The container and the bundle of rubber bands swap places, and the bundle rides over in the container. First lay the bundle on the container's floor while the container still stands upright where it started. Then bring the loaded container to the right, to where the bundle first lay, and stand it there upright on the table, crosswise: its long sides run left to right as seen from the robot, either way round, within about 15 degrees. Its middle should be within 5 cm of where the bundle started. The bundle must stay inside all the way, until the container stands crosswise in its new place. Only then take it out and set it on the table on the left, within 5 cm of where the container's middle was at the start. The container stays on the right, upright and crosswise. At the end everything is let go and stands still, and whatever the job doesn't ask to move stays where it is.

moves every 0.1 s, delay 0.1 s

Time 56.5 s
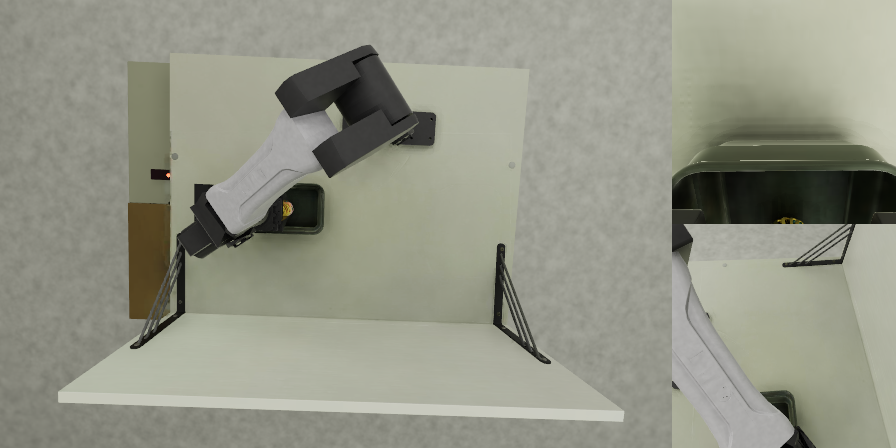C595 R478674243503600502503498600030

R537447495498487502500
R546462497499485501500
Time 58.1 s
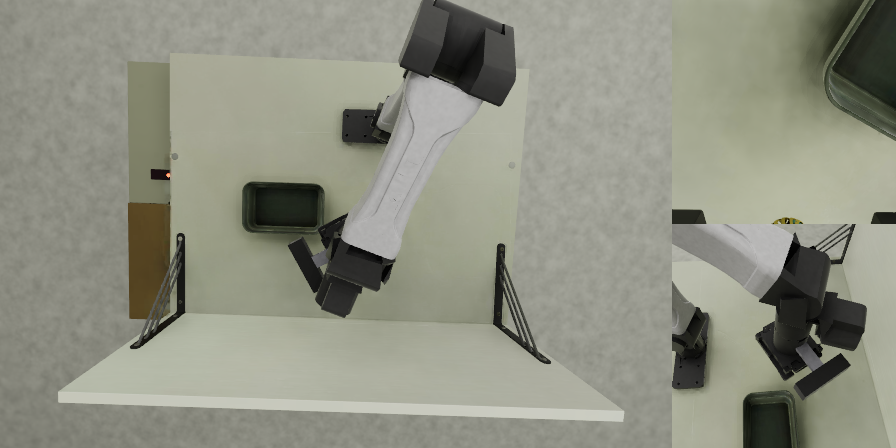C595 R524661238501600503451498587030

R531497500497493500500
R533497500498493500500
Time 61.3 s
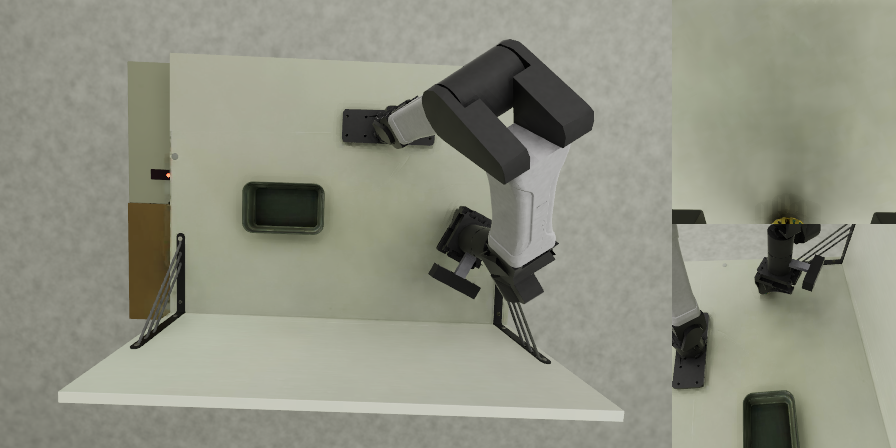C595 R575677239499600501411498546030

R500500500500499499520
R501499500500499499514
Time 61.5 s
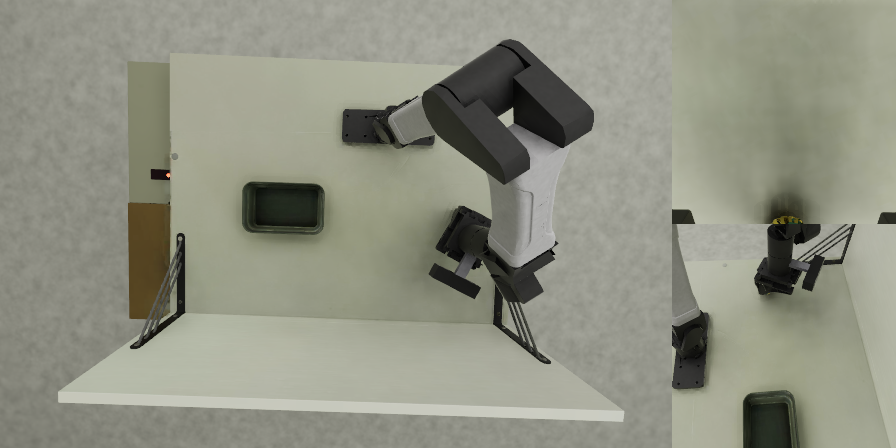C595 R575677239499600501411498546044

hold
R501498499
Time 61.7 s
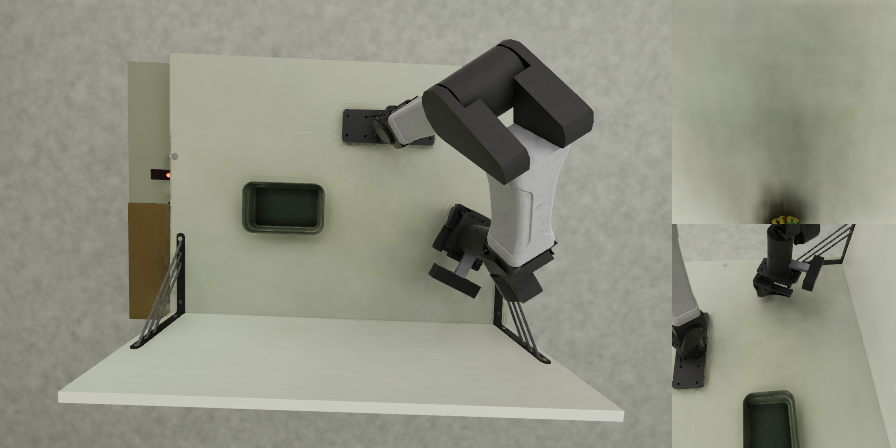C595 R575677239499600501411498545050

R501498499
R501498499
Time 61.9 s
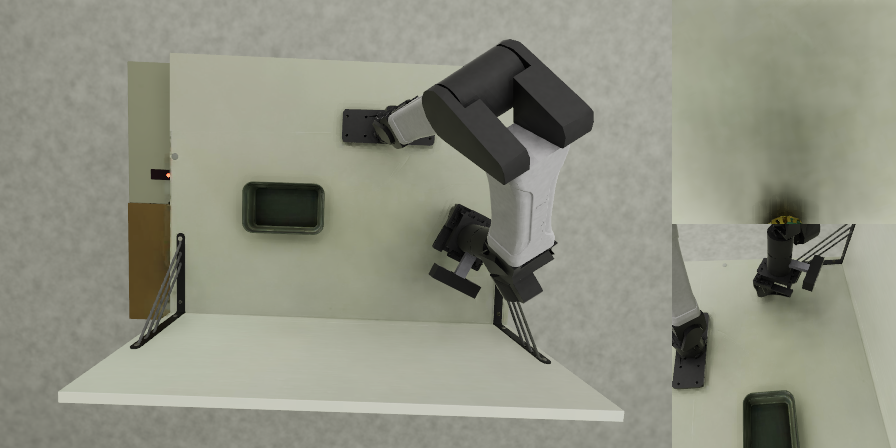C595 R575677239499600501411498545050

R501490499499501500506
R501481499499500500506
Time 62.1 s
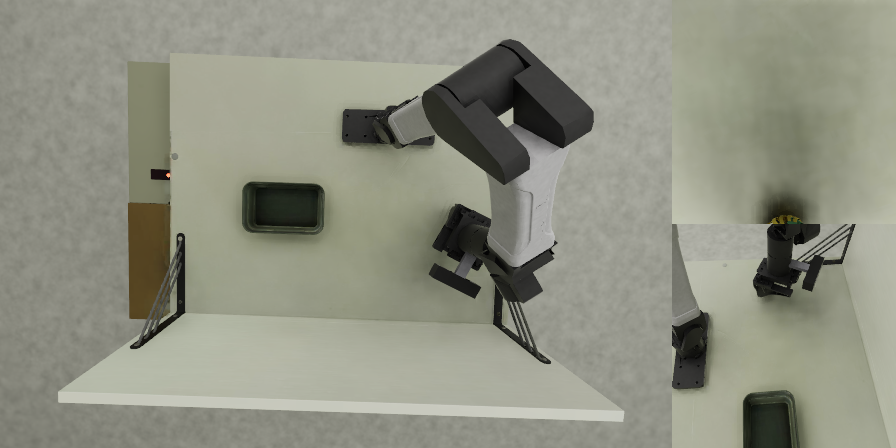C595 R575677239499600501411498545051

R501467499499501500522
R502455498499501499517
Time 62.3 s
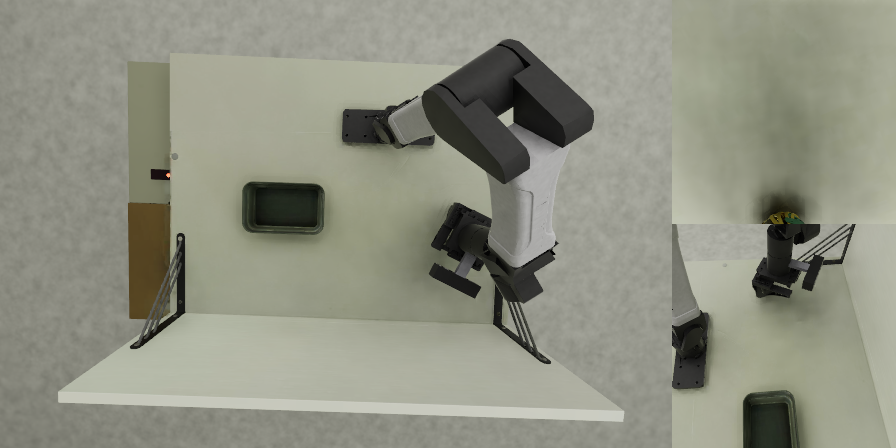C595 R574676240498600502411498545060

R501444499499501499509
R499440502
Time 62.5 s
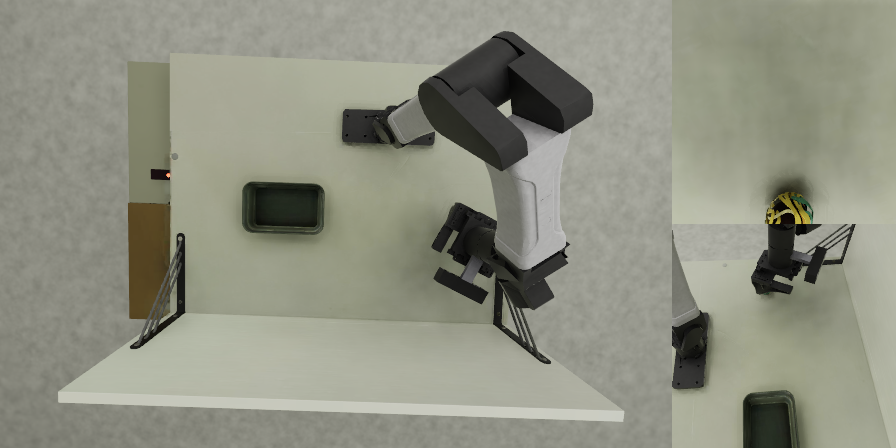C595 R575669238500600500410500545075

R496457506
R494475509503501502500
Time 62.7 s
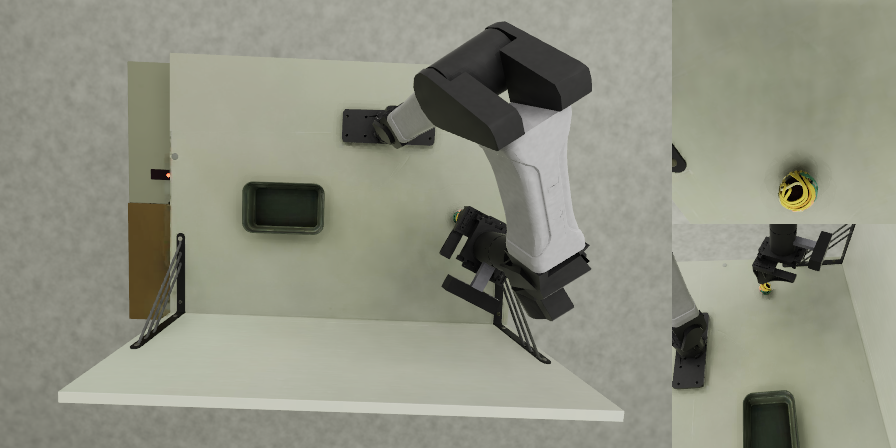C595 R577661236501600498411502545074

R492491511504501503500
R494496509503501503500
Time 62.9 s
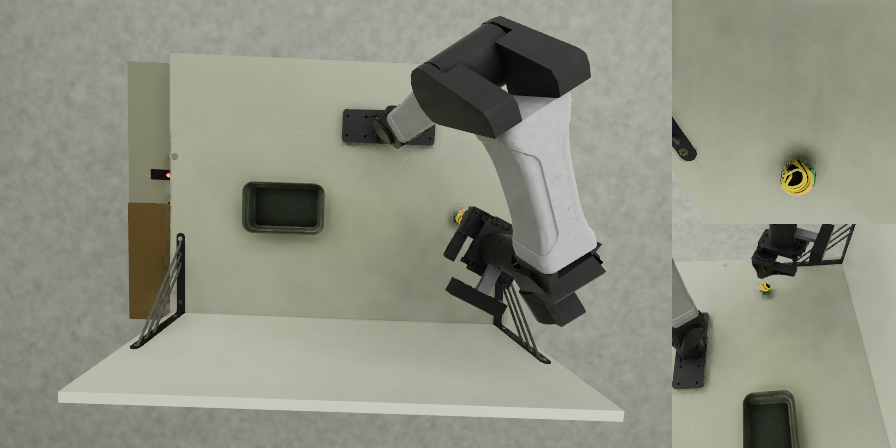C595 R576657237501600499410501545074

R497496505
R498496503
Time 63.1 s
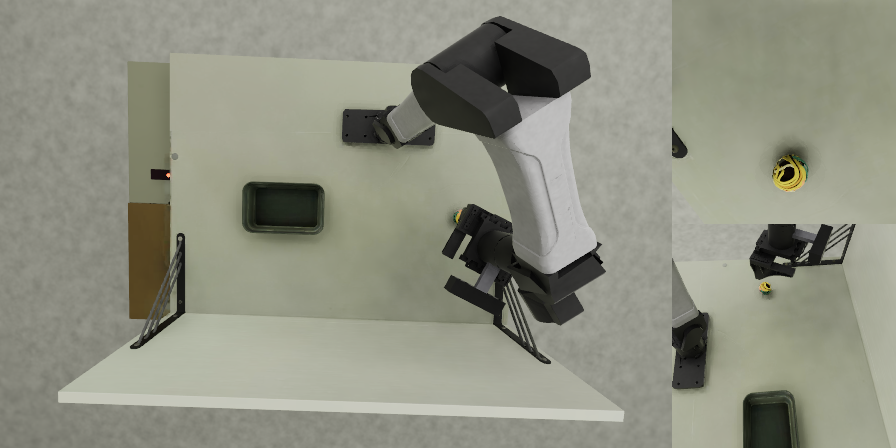C595 R575657238500600501410499545074

R499496502
R499496500
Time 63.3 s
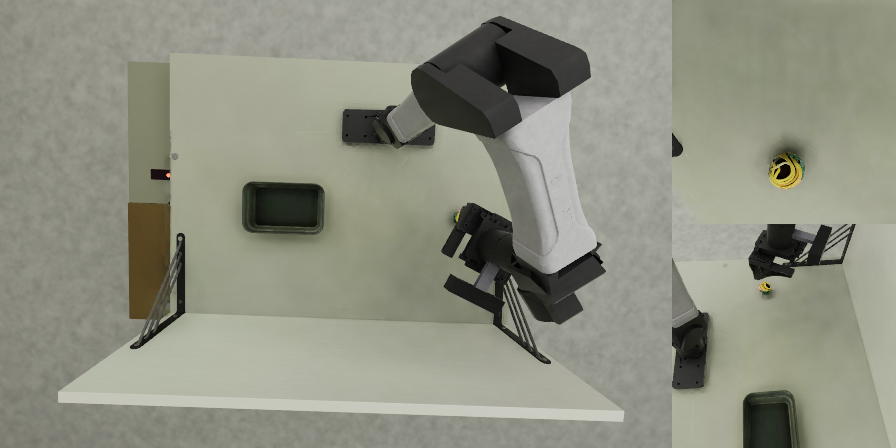C595 R575657239499600502410498544074

R500497498
R501497497
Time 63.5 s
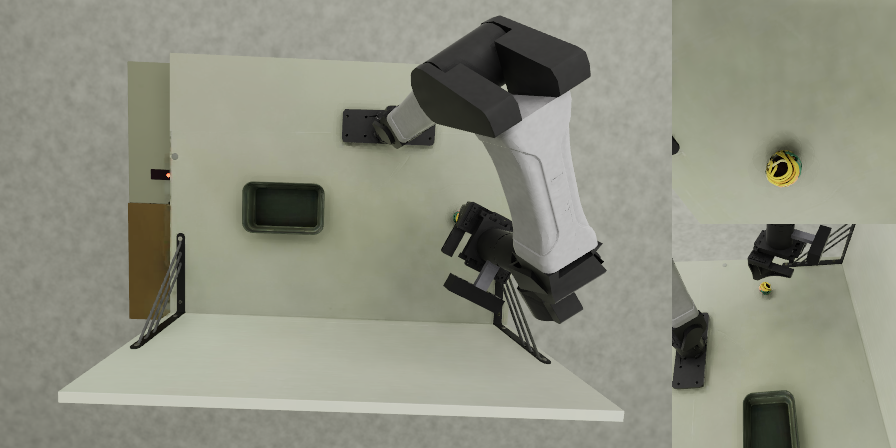C595 R575657240499600502410498544074

R501498497
R501499497
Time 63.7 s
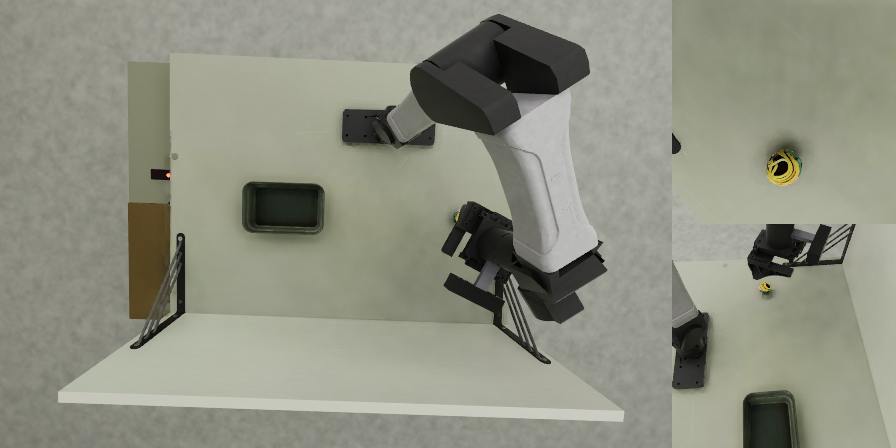C595 R575657240499600502411498545074

hold
hold
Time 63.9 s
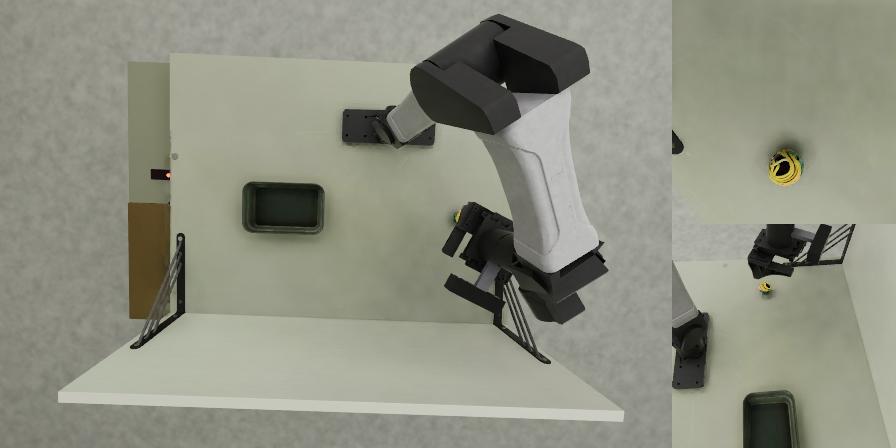C595 R575656239499600501411498545074

hold
hold
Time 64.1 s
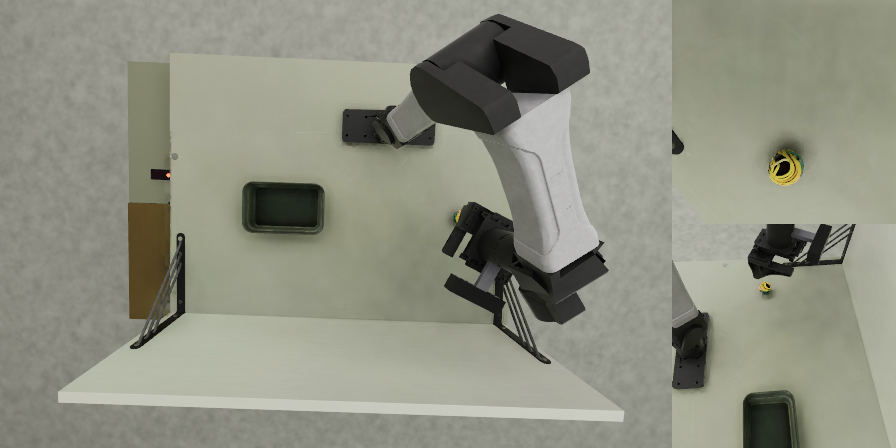C595 R575656239499600501411499545074

hold
hold
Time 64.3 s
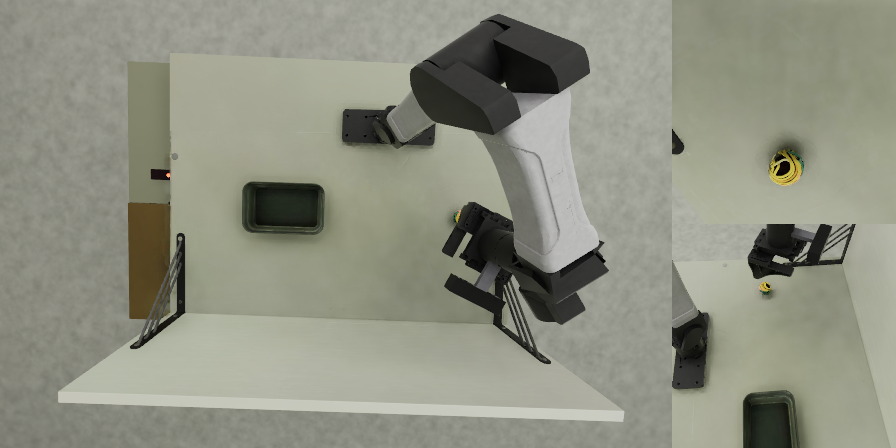C595 R575656239499600501411499545074

hold
hold
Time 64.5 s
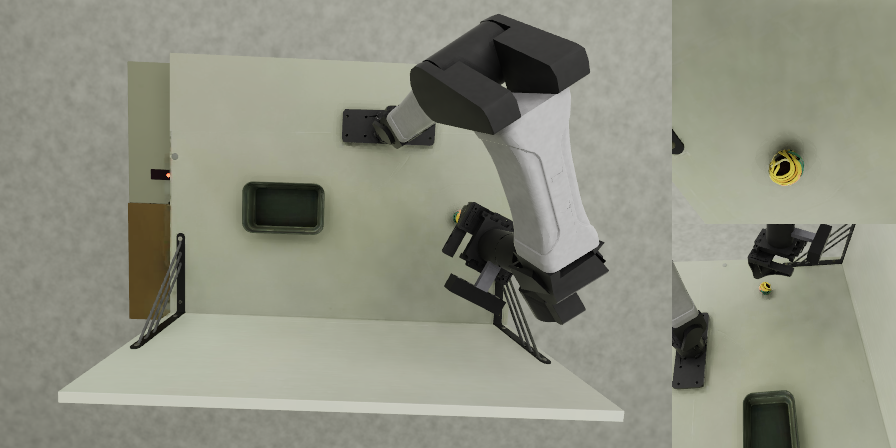C595 R575656239499600501411499545074

hold
hold
